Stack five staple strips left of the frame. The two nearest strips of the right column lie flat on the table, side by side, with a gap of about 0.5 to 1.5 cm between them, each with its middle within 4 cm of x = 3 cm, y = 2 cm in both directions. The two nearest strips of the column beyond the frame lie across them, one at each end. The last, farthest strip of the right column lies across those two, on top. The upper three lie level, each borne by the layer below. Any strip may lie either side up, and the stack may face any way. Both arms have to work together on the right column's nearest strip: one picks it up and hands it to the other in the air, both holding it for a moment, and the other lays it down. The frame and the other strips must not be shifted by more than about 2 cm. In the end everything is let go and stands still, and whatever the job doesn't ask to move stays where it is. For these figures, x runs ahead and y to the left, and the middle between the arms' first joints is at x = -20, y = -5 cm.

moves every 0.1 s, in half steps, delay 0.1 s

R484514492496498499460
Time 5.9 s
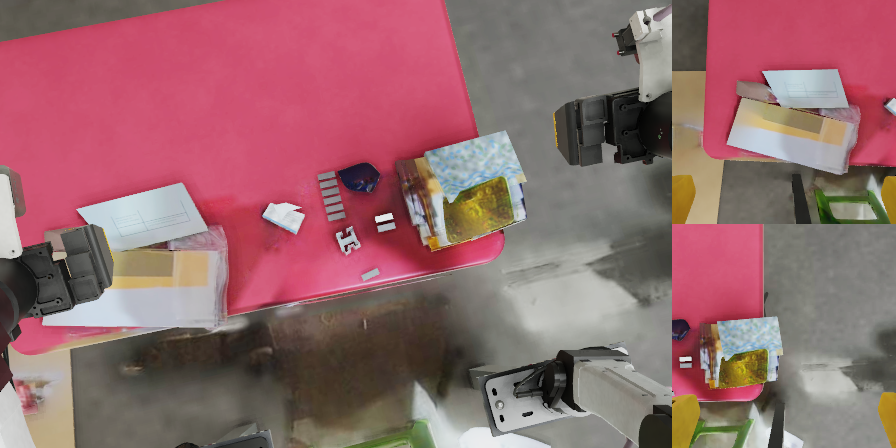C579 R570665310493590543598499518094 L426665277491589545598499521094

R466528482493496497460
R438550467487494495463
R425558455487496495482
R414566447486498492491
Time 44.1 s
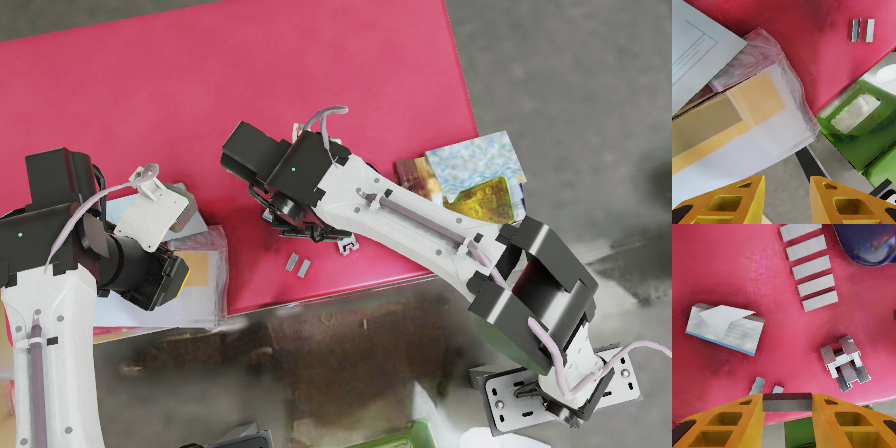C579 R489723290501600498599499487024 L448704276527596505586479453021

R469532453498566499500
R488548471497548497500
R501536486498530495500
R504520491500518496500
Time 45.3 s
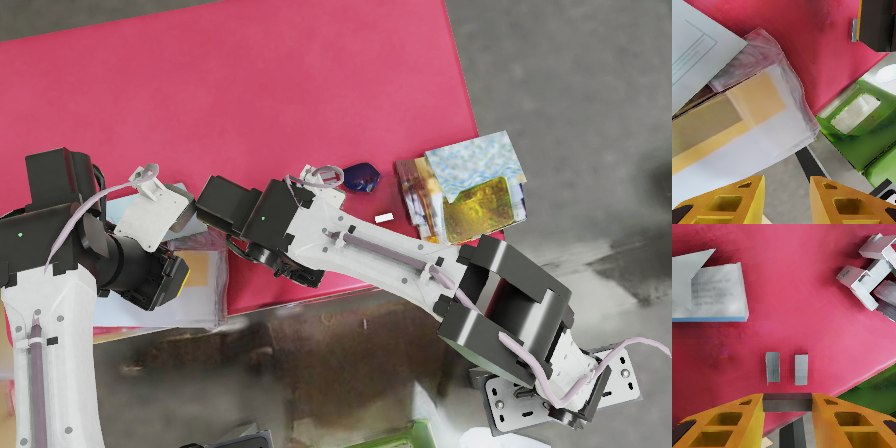C579 R484730281503600495589495454024 L448704276527596505586479453021

R499492504
R499492504
R499492504
R500504506
R501514509
R505520509
R510522506
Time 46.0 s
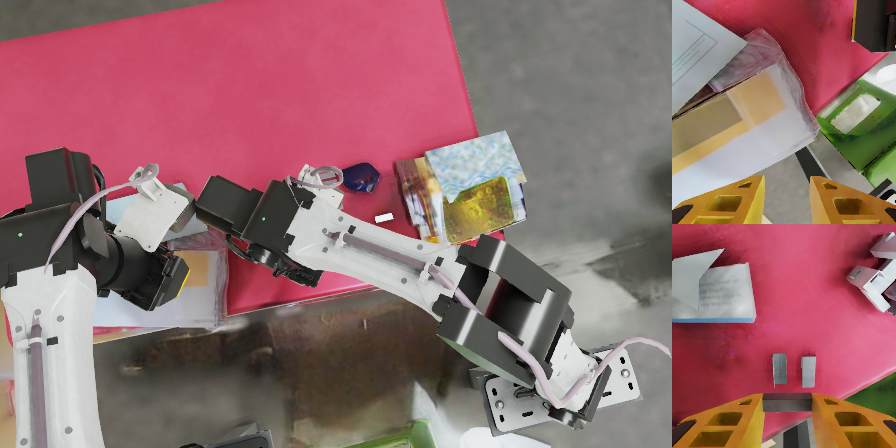C579 R483731282501600496589498454024 L448704276527596505586479453021

R510522506
R509524506
R509520506
R510522506
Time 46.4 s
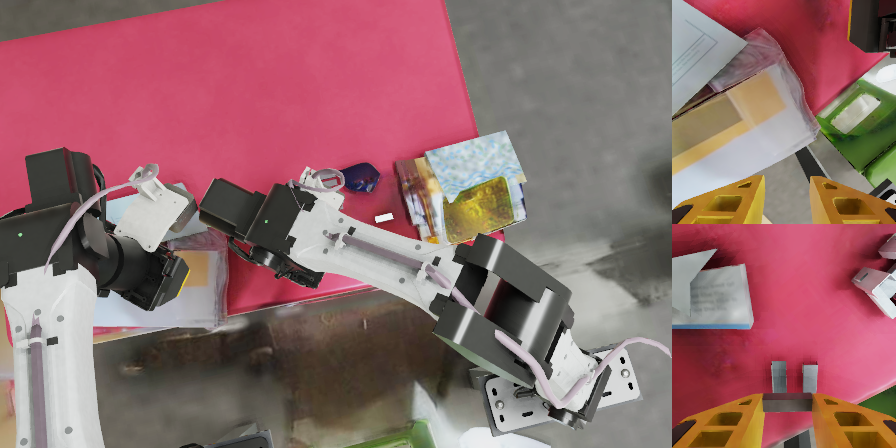C579 R483733281500600496589498454024 L448704276527596505586479453021

R510526506
R510524506498500495500
R510524506498500493500
R509522504498500493500
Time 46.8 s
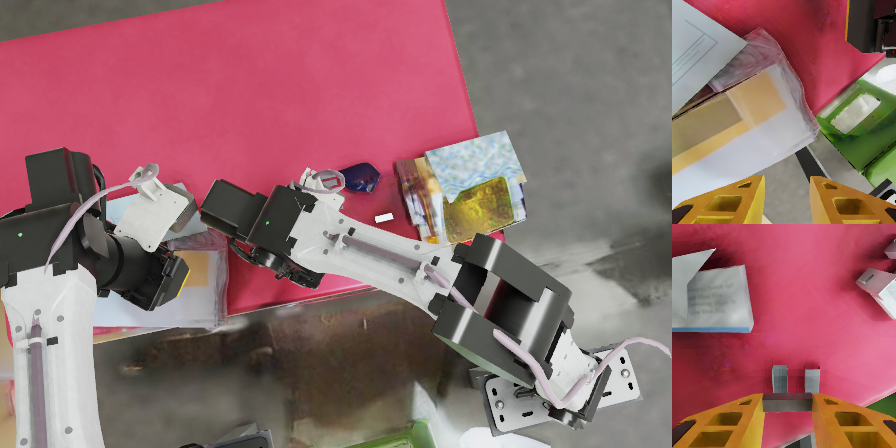C579 R483734282499600497589499454024 L448704276527596505586479453021

R509522504498500493500
R510522506498500493500
R510522506498500493500
R509520504498500495500
R506512502
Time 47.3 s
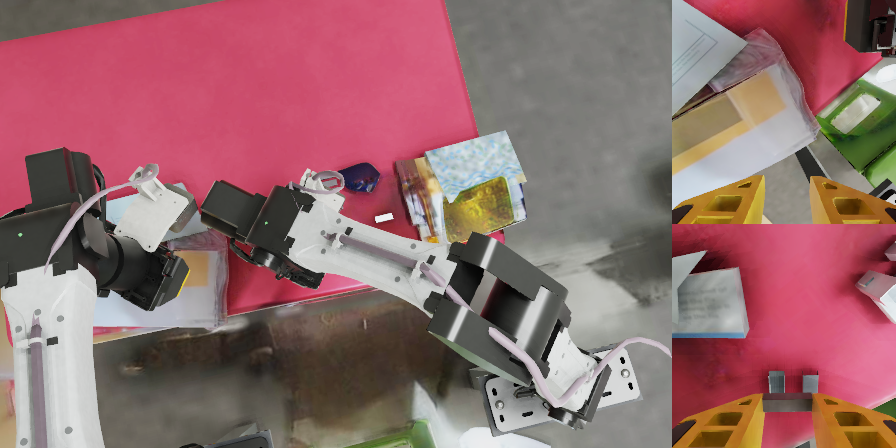C579 R483736281501600496589497454024 L448704276527596505586479453021

R504506501
R503502503
R503502503
hold
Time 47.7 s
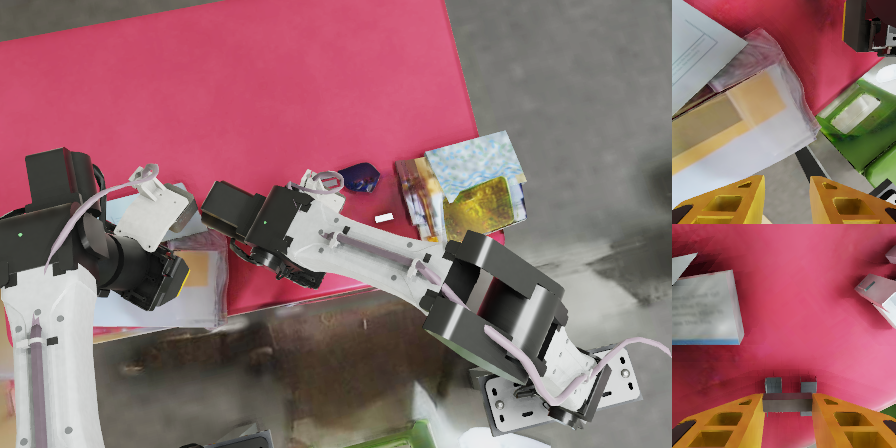C579 R483737282502600496589496454024 L448704276527596505586479453021

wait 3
R501504498
R501504498
hold
hold
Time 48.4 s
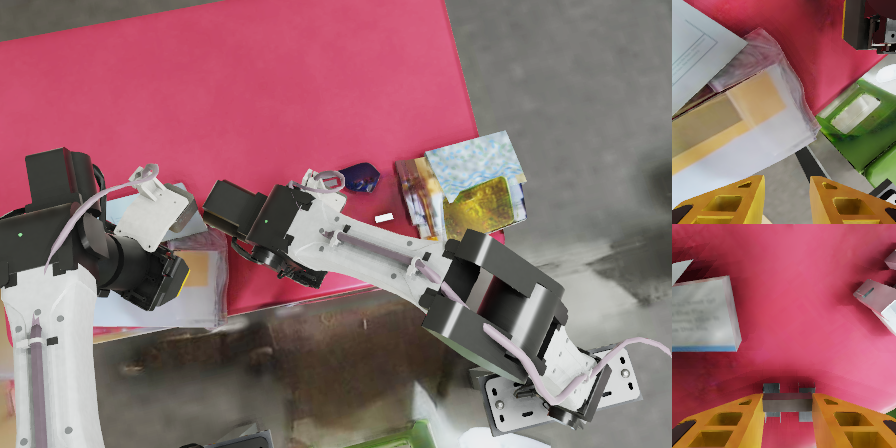C579 R484737282502600496589496454024 L448704276527596505586479453021

hold
hold
R498500499500500500514
R498500499500500500513
R498500499500500500508
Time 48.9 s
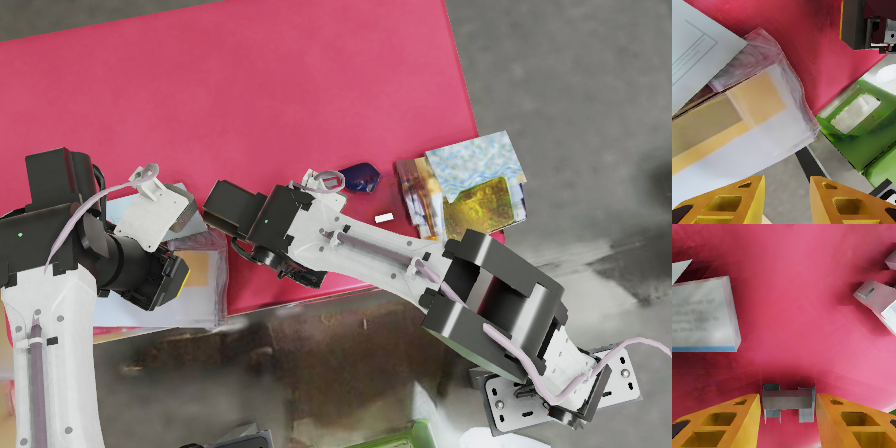C579 R484737282502600496589496454032 L448704276527596505586479453021

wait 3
R487468506504500506500
R476438512506500511500
R474410516507488514500
R474386516509478514500
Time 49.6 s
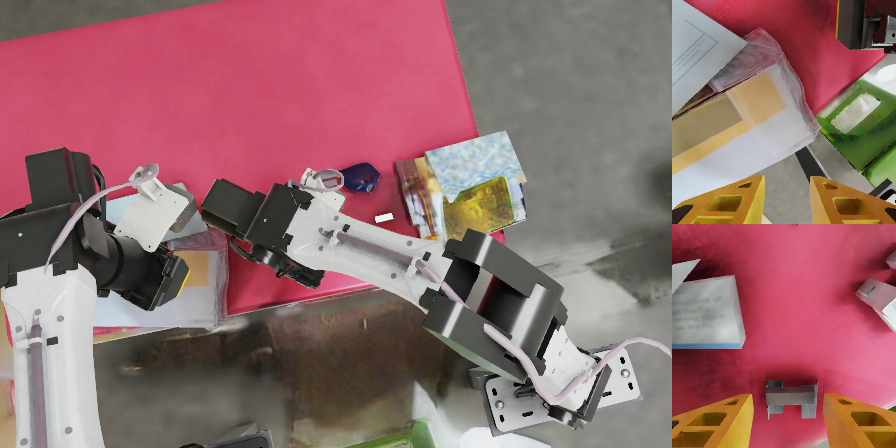C579 R483736282502600496589496454036 L448704276527596505586479453021

R499386536509456514500
R513384561513440516500
R541426583507428509500
R561468591504420501500
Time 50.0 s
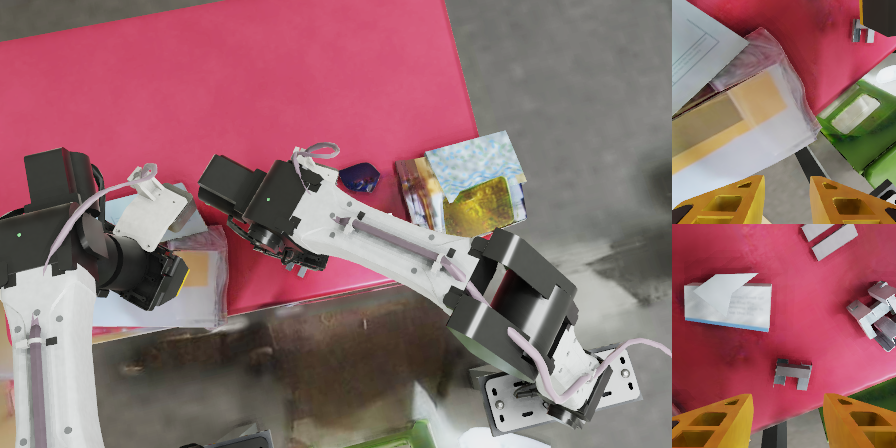C579 R485725287501600497596498472036 L448704276527596505586479454021

R561508574501418498500
R555532556499418497500
R537550525499436497500
R518554509499454497500
